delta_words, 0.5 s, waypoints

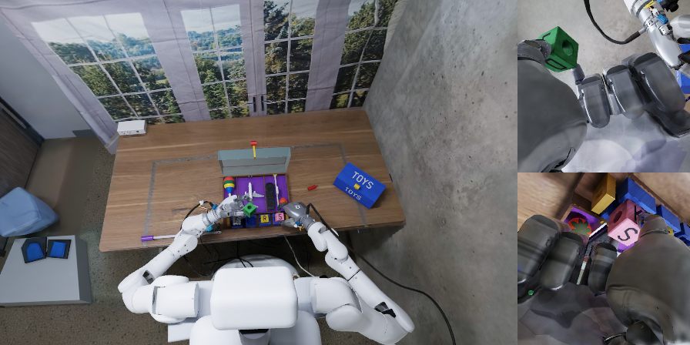R 106 1289 515, -34 94 8, 5 11 -99, 34, tips -46 -145 242, -43 -188 242, -15 -141 140, 8 -146 132, 23 -149 128. L -45 1065 456, 70 -44 -57, 68 15 72, 33, tips -63 140 232, -63 182 232, -27 144 136, -6 144 133, 13 147 129. Camera 1353, 0 86 51, 100 0 0

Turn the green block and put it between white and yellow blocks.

R left 5 down 11 away 4 tipnear 7 tipright 8 close 34t500500500 L right 0 tipaway 0 close 33i500500500r500500500l500500500
